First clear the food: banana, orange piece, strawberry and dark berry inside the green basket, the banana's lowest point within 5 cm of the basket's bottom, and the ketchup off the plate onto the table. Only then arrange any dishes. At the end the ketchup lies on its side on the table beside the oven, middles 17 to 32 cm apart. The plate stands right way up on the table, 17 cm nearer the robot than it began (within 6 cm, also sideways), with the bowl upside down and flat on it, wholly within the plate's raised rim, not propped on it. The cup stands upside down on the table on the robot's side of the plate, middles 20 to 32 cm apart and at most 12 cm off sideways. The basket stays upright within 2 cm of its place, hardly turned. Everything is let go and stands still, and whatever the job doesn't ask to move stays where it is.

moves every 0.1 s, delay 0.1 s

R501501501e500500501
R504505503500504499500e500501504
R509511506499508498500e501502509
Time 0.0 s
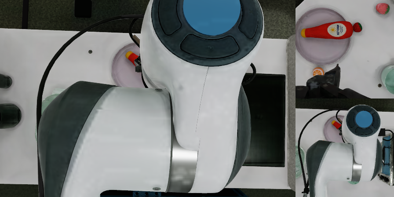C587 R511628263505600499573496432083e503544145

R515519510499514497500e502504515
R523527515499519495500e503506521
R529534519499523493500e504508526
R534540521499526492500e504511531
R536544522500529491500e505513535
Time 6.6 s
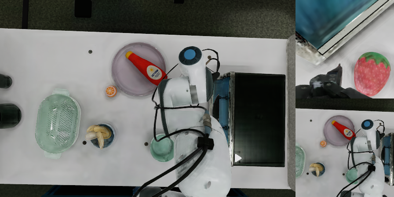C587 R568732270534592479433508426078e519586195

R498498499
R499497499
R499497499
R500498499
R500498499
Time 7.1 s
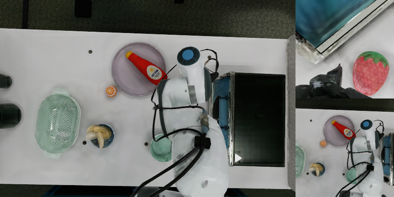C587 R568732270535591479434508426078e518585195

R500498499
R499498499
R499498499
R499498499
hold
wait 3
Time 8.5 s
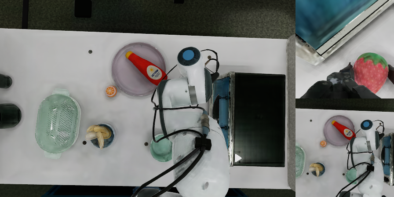C587 R568732269535591479434508426046e518585195

R500501500500500500460
R500501500500500500460
R500500501500500500460
R500500501
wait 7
R491479505
R482458510
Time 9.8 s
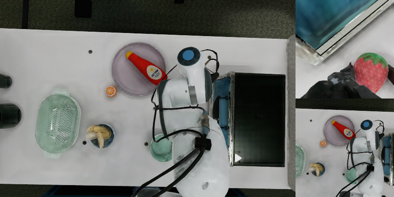C587 R568731270535591479434508426046e517583194

R468442511500498501490
R456433507499497502490
R450445498498495503490
R448462488498494504490
R449478482498494505490
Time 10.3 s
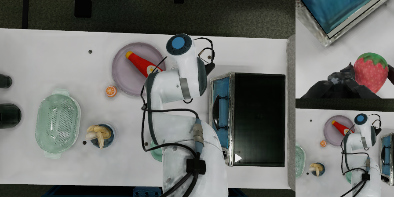C587 R554712276536592483437510423046e513575189

R464491481498496505490
R465495481498495505490
R463496483498494505490
R456495484499493506490
R463495488500494505490
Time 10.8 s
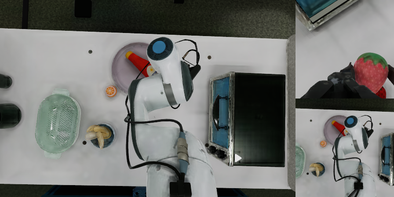C587 R539709271533593483443506418046e509568184

R461494488500493505490
R459493487500493506490
R454493486500492506490
R463494488500493506490
R462494488500493506490
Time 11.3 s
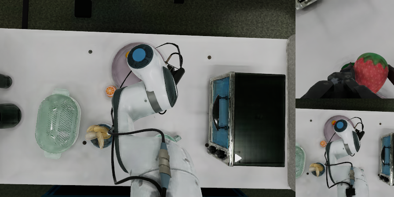C587 R524708268531594486449504414046e506564181

R461494488500492506490
R456494487500491506490
R464494489500492505490
R462493488500492506490
R460493488500492506490
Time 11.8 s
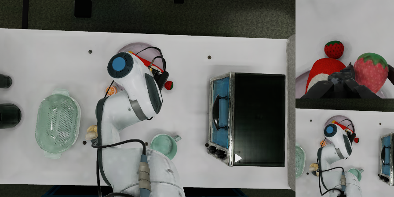C587 R510707265528595489456503410046e503561177

R456492488500491507490
R465493490500492506490
R463493489500492506490
R461493489500492506490
R456493488500491506490
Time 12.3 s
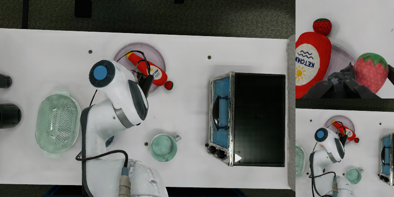C587 R496705262525597492463501407046e500558174

R464493490500492505490
R463493490500492505490
R461492490500491506490
R456492489500491506490
R465493490500492505490
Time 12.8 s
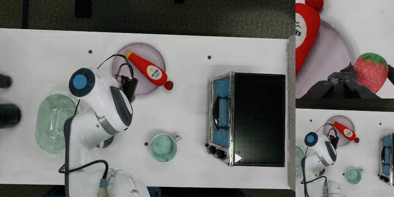C587 R481704259521598494472500404046e497557172

R463492490500492505490
R461492490500492506490
R456492489500491506490
R465493491500492505490
R463493491500492505490
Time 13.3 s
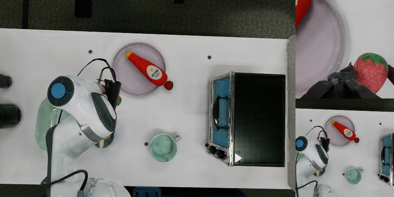C587 R467702255518598496480500402046e495556170

R461492491500492506490
R456492490500491506490
R465492492499492505490
R463492491499492505490
R461492492500491506490
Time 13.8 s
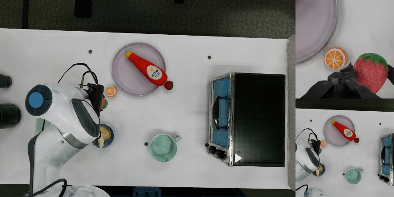C587 R453701252514599497488499401046e492555169

R455491492500491506490
R464492494500492505490
R462491494500492505490
R459491495500492506490
R453490495500491506490
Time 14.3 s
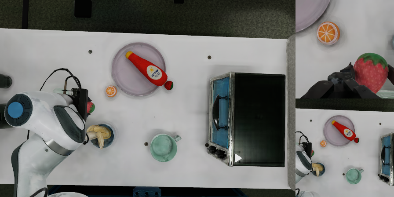C587 R439700248510599499497499400046e489555168

R462492497499493505490
R459494497499492505490
R457496497499492506490
R451498496499491506490
R459501498498492506490
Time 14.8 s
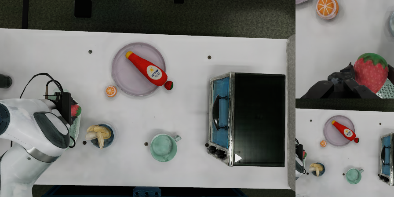C587 R425697245507600501505501400046e487555167

R460514499498493506490
R462526500498493506490
R461535501498493506490
R468545503498494505490
R478550507499495503490
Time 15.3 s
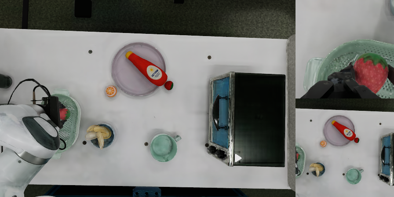C587 R413703241502600500512500401046e483559171

R487552511500497502490
R492542512
R493537512
R493530512
R494526512
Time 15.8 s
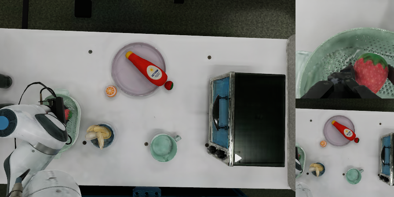C587 R412719240500600499515499401046e480567179

R494523511
R494520511
R495518510
R495516510
R495515510
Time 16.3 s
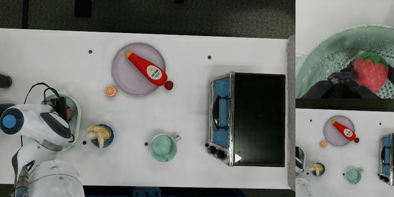C587 R411725240500600499515499401046e478570182

R496515510
R496515510
R496513510
R495510510
R495507510
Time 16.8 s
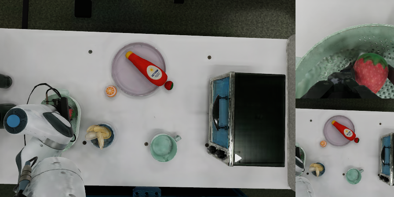C587 R411728240500600499515499401046e478572183

R496506510
R496505510
R497505510
R497505508
R497505506
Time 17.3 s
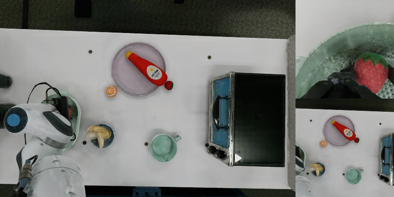C587 R411728242500600500514500401046e477573183

R498503503
hold
hold
R501498499
R501498499
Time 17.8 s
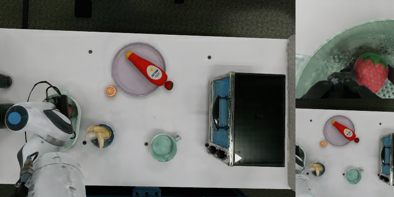C587 R410730243500600500514500401046e477575184

R501498499
R501498499
R501498499
R501498499
R501498499
R501498499
R501498499500500500524
R501498499500500500524
R501498499500500500524
R501498499500500500518
R501498499500500500506
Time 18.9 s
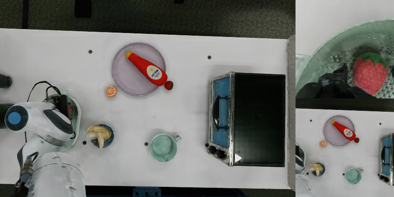C587 R410730243500600500514500401070e477575184

R501499498
R501499498
R501500498
R501500498
R501500498
R501500498
hold
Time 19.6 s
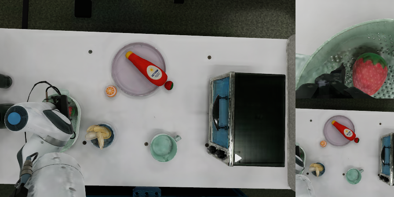C587 R410729243500600500514500401069e477574184

hold
hold
R500482500
R500464500
R500447500
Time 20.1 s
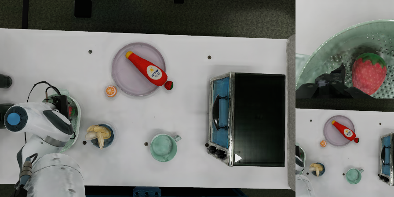C587 R409727244499600501515501401069e478572182

R503437497
R505434495
R506435493497499499500
R506456492497498500500
R505476493497497500500
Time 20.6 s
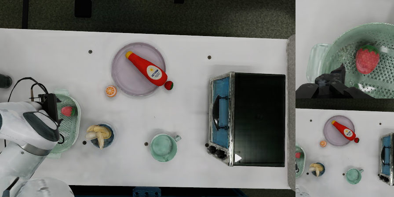C587 R409704245500600503512503401069e481563175

R503494493496497500500
R501503493496498501500
R499505495496498501500
R498504497496498502500
R498502499497498501500
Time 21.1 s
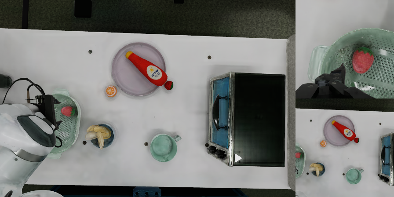C587 R411702243501600502513502401069e483559171

R497502500498499501500
R497502501
R496502501
R496501502
R497501503
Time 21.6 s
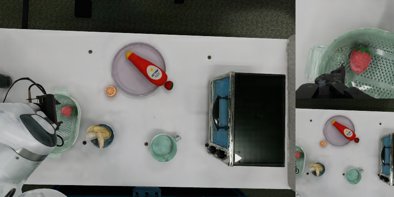C587 R411702243500600500514500401069e483560172

R498500502
hold
hold
hold
hold
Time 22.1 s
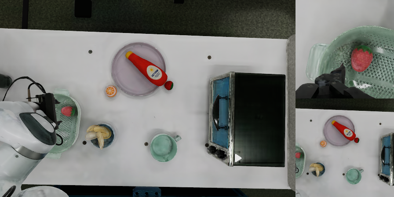C587 R410702243500600500514500401069e485560173

R514501510500502500500e504500502
R553504537499507500500e515501507
R611508569498515500500e530503513
R602508562499513499500e527503512
R647510574500518499500e539504514
R600508545500513500500e527503509
R642508548500518500500e537503508
